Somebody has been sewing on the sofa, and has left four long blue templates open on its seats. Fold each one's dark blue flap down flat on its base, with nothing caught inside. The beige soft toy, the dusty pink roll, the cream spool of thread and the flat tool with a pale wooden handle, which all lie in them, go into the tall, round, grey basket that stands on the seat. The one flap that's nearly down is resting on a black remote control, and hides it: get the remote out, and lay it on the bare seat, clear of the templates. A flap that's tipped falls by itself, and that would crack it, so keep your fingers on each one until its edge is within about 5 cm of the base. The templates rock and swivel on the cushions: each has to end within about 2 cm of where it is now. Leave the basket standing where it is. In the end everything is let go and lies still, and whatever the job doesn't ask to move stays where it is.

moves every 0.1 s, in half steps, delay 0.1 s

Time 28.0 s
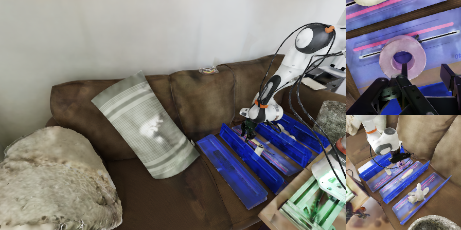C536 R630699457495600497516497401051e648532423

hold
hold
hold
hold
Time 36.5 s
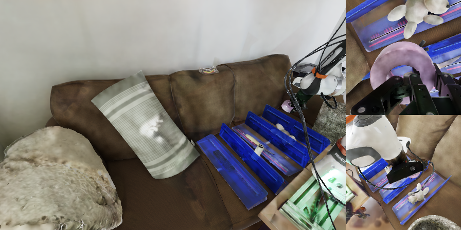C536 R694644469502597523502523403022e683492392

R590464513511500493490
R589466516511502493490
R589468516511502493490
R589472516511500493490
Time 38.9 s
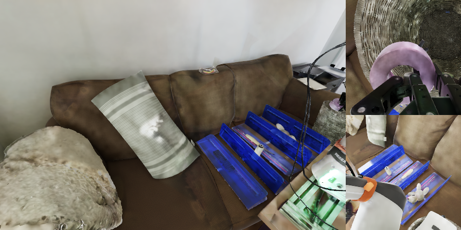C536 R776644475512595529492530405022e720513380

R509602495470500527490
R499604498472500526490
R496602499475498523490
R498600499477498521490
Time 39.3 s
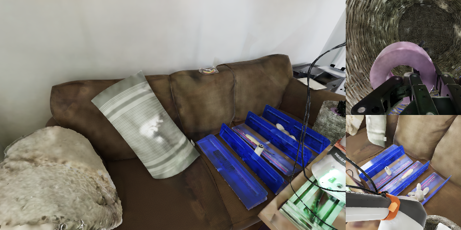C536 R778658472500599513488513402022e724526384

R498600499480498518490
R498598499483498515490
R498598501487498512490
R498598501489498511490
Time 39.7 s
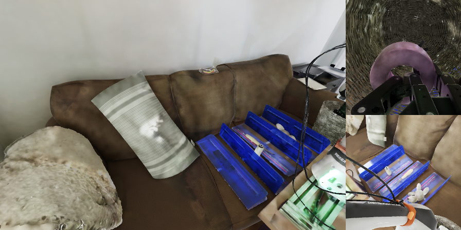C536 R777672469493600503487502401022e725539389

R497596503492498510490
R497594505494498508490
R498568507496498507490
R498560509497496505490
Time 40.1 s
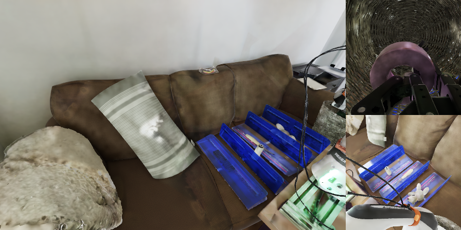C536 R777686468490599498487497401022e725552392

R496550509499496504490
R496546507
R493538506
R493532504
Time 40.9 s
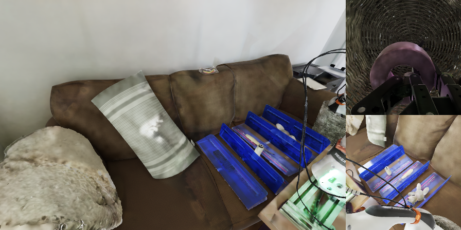C536 R777699468489599498487496401022e723565393

R487508499
R482502496
R482500496
R482500496499496504519
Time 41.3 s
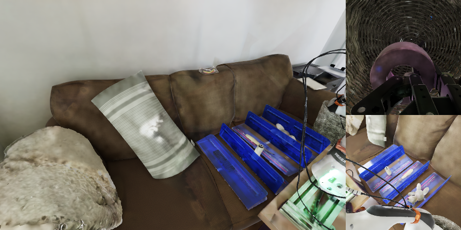C536 R776700467489599498487496401022e723566393

R482500496499496504519
R482500496499496504519
R482500496499496504511
R482500496
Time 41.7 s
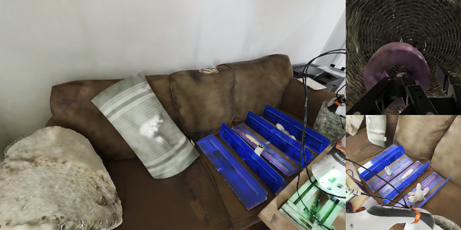C536 R776700467489599498487496401040e723566393

R486498495
R492496494
R496496493
R497494495
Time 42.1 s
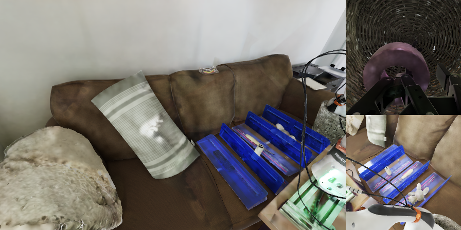C536 R775701467487599497488496401041e722566394

R498494499e496488507
R498494501
R501494504
R502494506
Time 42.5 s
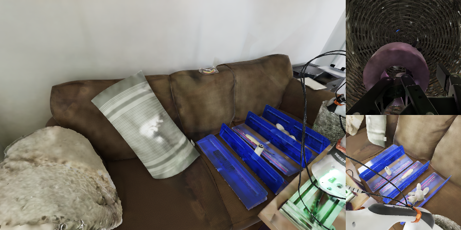C536 R774701466487599496489495401041e722565394

R502496506
hold
hold
hold
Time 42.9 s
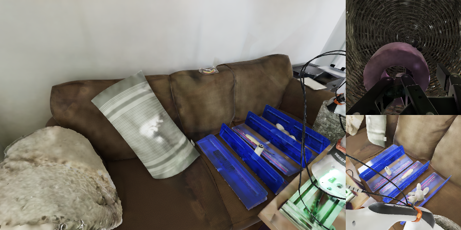C536 R774700467487599497489495401041e722564395

hold
hold
R499502504500504500506
R498504509502506499506
R497504513501508498513
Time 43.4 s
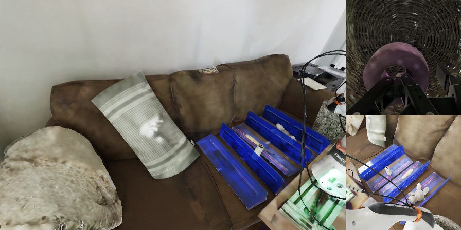C536 R774700467487599497488496401043e722564395

R498504515501510498508
R496504516501512498513
R496504516501512498506
R497504511502510499505
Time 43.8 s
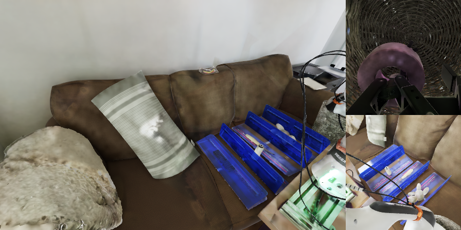C536 R774700469488599499486497401057e722564395

R496504509500508500500
R498504507500508500500
R499504504500506500500
R499504504
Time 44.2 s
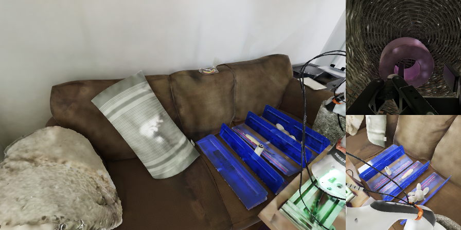C536 R773700470488599500484498401059e721564396

R501504502
R501504502
R501504502
R501504502
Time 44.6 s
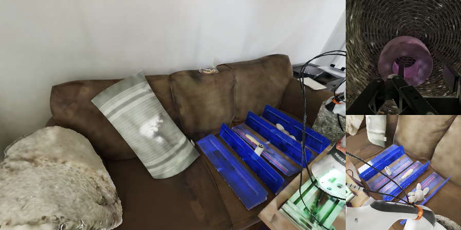C536 R773700470488599500482497402059e721564396

R501504502
R501504502
R501504502
R501504502
R501504504
R503502503
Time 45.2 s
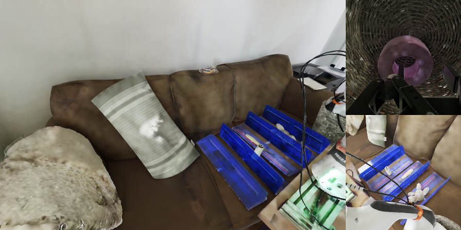C536 R773700470488599500481497402059e721564396

R503502503
R504500501
hold
hold
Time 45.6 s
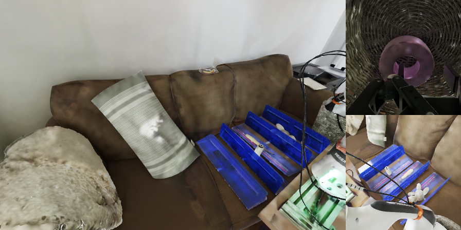C536 R773700470488599500482498402059e721565396

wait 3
R494476491
R490452484
R487406483502504491500
R484364479502508483500
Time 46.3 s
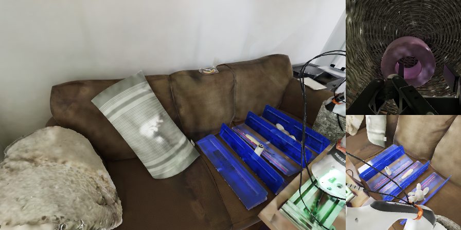C536 R774699471489599501481499402059e721562396

R484330477501512473500
R478362464497510480500
R478358456494512477500
R482356457496514470500
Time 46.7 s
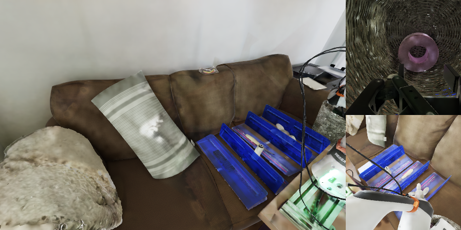C536 R775681475501600506477506403059e721544396

R490342463498518461500
R484330471499520459500
R477320477500522461500
R476364473499518473500
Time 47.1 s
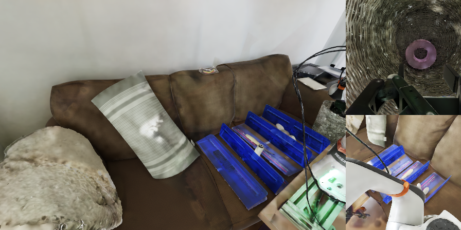C536 R776662476520598506472512405059e712525399

R465372478498520478500
R460376484501522479500
R449384495499522482500
R437390504498520486500
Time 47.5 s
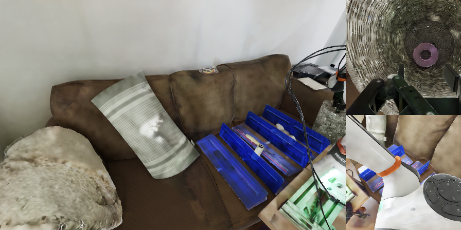C536 R772644479533594505466517408059e699512401

R424410504498520492500
R421428500497520495500
R418456497497520497500
R418474495499520496500
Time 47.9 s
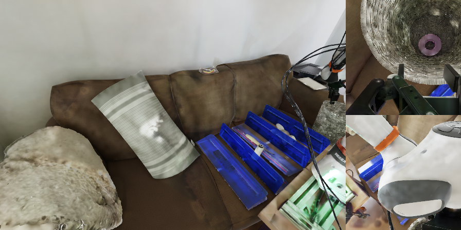C536 R761632486538593503459520411059e689505402

R417496493501522496500
R419508491501522496500
R423520490503522495500
R427526491503522495500
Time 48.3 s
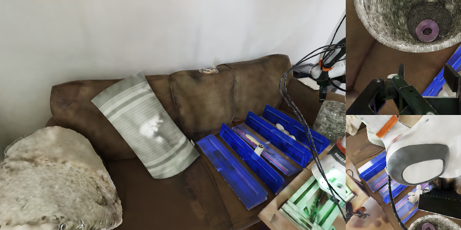C536 R748633490539592502452522415059e682504405

R431536491504522493500
R436542494504520493500
R439548496506520492500
R442552499509520494500
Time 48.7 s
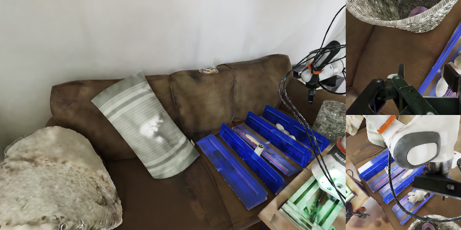C536 R735640491541591500445525420059e675506408

R444554500511518493500
R446554500511518493500
R449554501510518491500
R449554503510518491500
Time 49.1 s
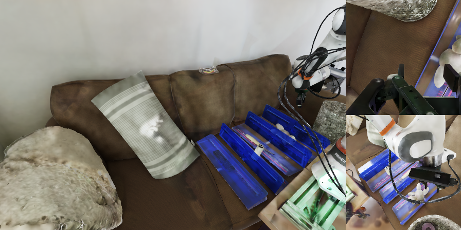C536 R724649493544590500439530426059e668511413

R452556507510518491500
R455558510510516491500
R458560513510516491500
R462562514510516491500
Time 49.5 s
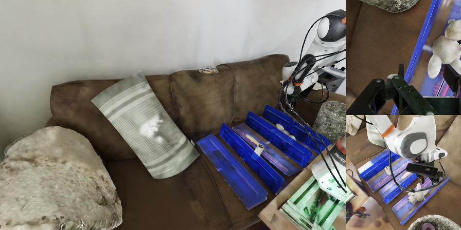C536 R713659493546589500434534433059e661517417

R465564516512516491500
R467564517512516491500
R474568517511516493500
R480566518511516493500
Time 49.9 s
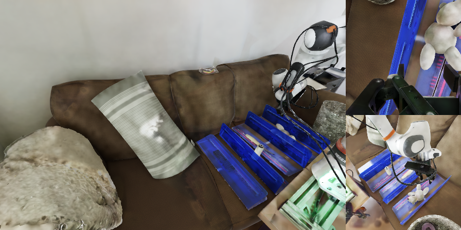C536 R705669494549587501431539439059e655525421

R492548517509514494500
R503542512507510494500
R510536508505508497500
R512532505505508497500
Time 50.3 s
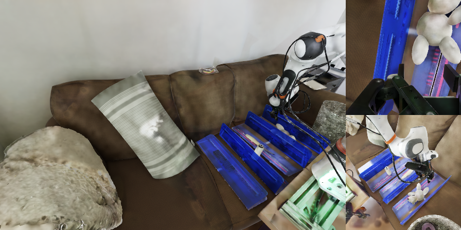C536 R701678496551586501429542443059e651534423

R514528505505508497500
R512518505503506497500
R513512503504506499500
R515508500504504499500
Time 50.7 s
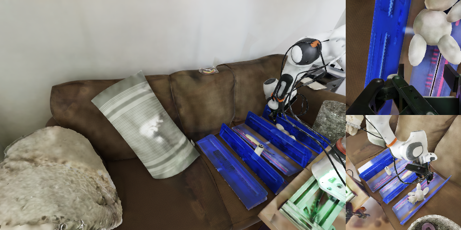C536 R701684496551586501429543445059e650538424

R517508495
R519508493
R519508493
R515504496
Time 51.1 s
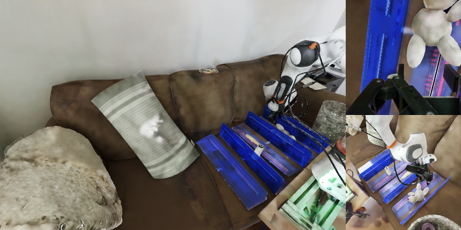C536 R702686495551586501429543445059e650540425

R514498498
R513494501
R513490503
R513490501
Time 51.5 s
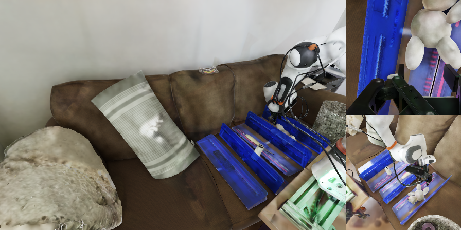C536 R702687495551586501429543445059e650541425

R513490501
R508492500
R504496499
hold
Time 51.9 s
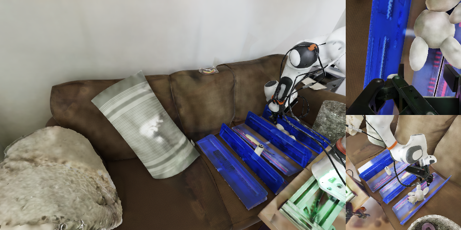C536 R704686495552586502428544447059e650541425

R499500496
R499500496
R501500496
R501500496
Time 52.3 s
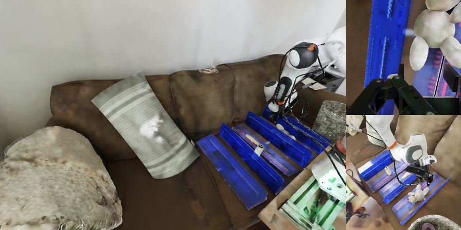C536 R704686495552585502428545447059e650542425

R501500496
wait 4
R508516506498500499500
R515536510497500497500
R528556513
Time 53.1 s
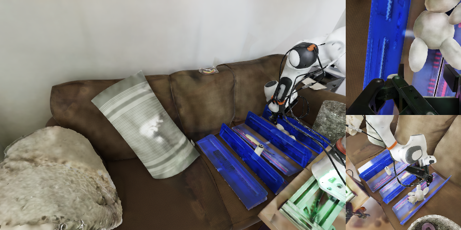C536 R704687495552586501428545447059e650542425

R540572516497500495500
R545574515
R546572517
R540562516
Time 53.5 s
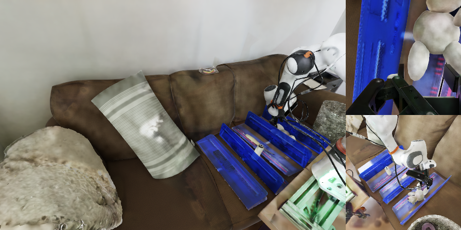C536 R708695494553585501429545446059e652550426

R535552515
R530546513
R527540509
R520528507
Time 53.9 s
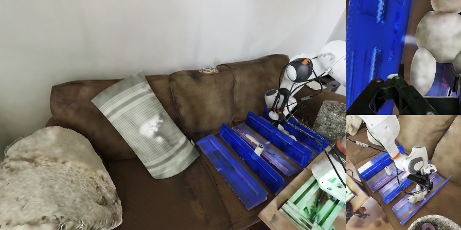C536 R713702495554584500429545446059e655557426

R513518503
R507508504500500500460
R503504505500500500460
R503502505500500500460
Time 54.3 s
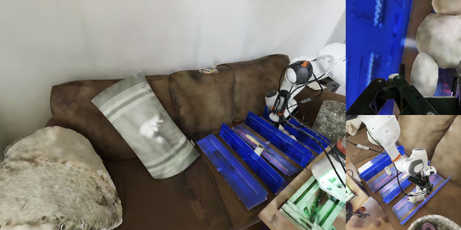C536 R714704494554584500429545446052e656560426

R503502503500500500460
R501500504500500500464
R501500502500500500474
R498500499500500500480
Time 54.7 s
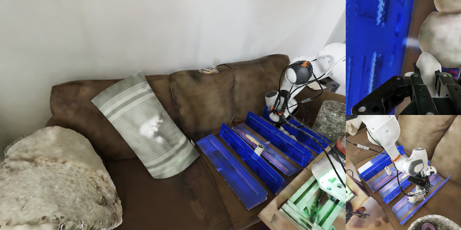C536 R715704494554584500429546446020e656560426

R498500494500500500480
R491480490500500500480
R486460485
R474424482
R466390482
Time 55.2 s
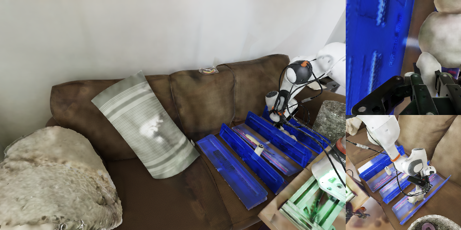C536 R714703494554584501430546445020e654558426

R463376487
R464376489
R471398491
R480420493e503418487
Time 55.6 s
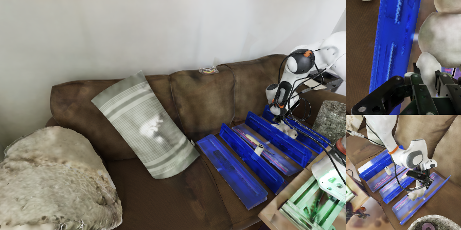C536 R709688496554584503430547446020e650546425

R489448489494502502490e508444492
R494470487
R496482485
R496490486
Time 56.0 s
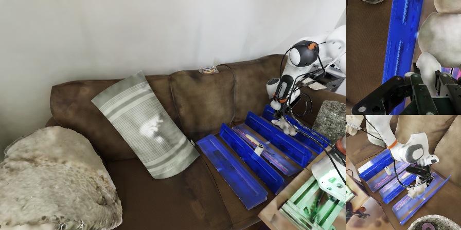C536 R708681496554584502429547447020e649539424

R497490488
R496488493
R498488494
R499488496
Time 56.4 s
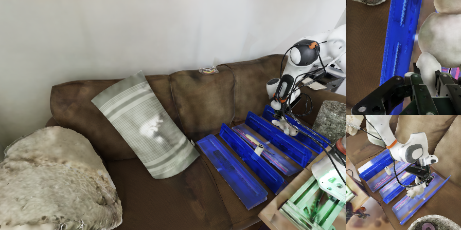C536 R707681495554584501429546446020e649538424

R501492498
hold
hold
R499504498
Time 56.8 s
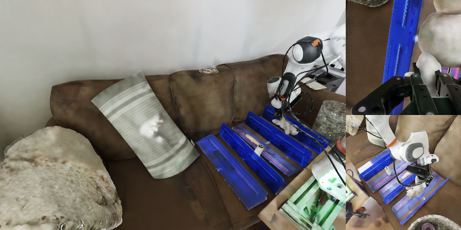C536 R708679495553585500429545446020e651536424

R500504500
R501504502
R501502504
R501502504
R501502504
R501502504
R501502504
R501502504
R501502504
R501502504
R501502504
R501502504
R501502504
R501476496
R499450488
R512404484498498499490
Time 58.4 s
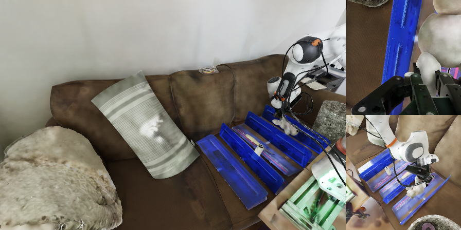C536 R708679495553585500429545446020e651535423

R523364479494498500490
R542336478489496499490
R553326475486494502490
R564330477485494504490
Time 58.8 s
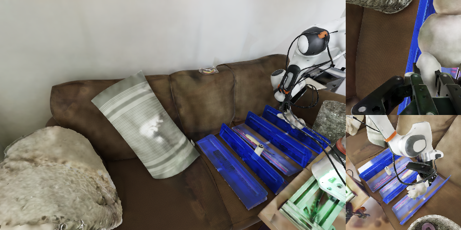C536 R713663496556583500431546444020e651526421

R570340477483492505490
R579356477483490507490
R581372476485488506490
R578400475488488507490
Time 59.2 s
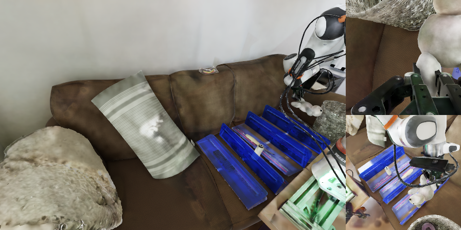C536 R726640496557582496434542438020e658512414

R576422475489486507490
R574446474494484508490
R574460474496484507490
R576474475498482509490
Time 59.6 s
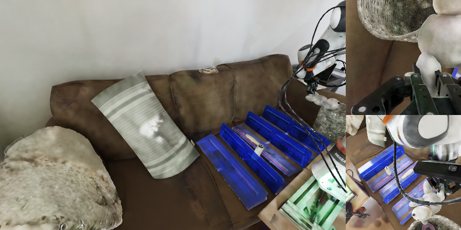C536 R740628494556582495438538432020e665506410

R577484479501480510490
R578496481505478509490
R580504481507478511490
R578514483507478511490
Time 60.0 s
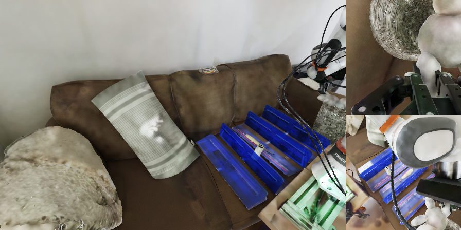C536 R754626492555584499443536427020e672505408

R577522486507478511490
R574532491509480512490
R573542495509480512490
R573552501512484515490
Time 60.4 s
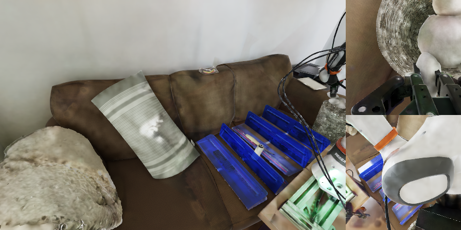C536 R767628488551586506448536422020e682506406

R574556507513488517490
R569566511514492521490
R566572513514496523490
R556582516517500524490
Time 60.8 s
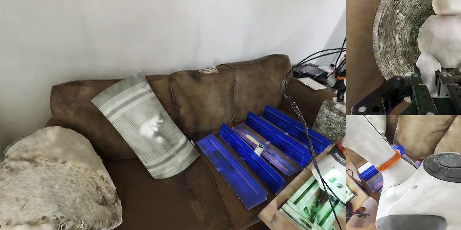C536 R778637485543590511450534420020e695512404

R548588518517504526490
R537596521518508528490
R529600523516510529490
R521602523514514529490
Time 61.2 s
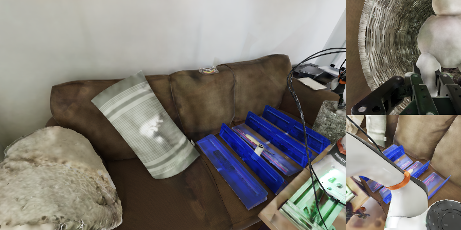C536 R784649485531594515443531424020e707522401

R514602523512516530490
R511602524512516530490
R509600525512516530490
R508600523514518529490
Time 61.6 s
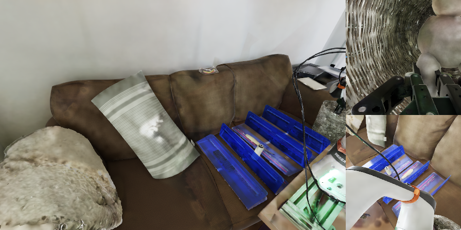C536 R785664485518597517434525429020e716535399

R508598523514518527490
R510572520511512520490
R509564518510510516490
R507556517508508514490
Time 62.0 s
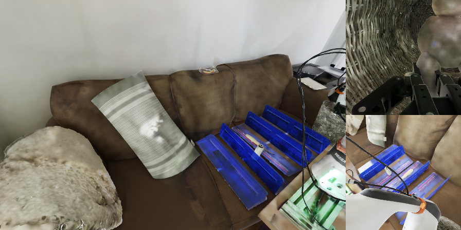C536 R784677486508598519426519435020e720548398

R504550515507508512490
R504540514506506509490
R503536510506504507490
R502530506505502505490
